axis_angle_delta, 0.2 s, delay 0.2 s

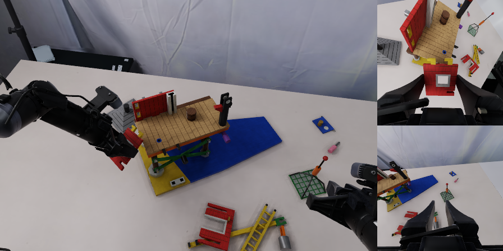R 258 -294 239, 79 7 -61, 0 -99 -10, 24. L 338 158 164, 20 -54 -82, -63 -71 32, 71. Camera -16 -55 734, 60 10 -79, 16 -99 0

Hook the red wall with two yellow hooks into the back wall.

right position: 4.3 6.0 1.5; rotation: 0.69 -0.53 0.50 10.6; gripper: 2.5
left position: 0.8 -3.4 2.7; rotation: -0.75 0.20 0.63 14.1; gripper: 3.0
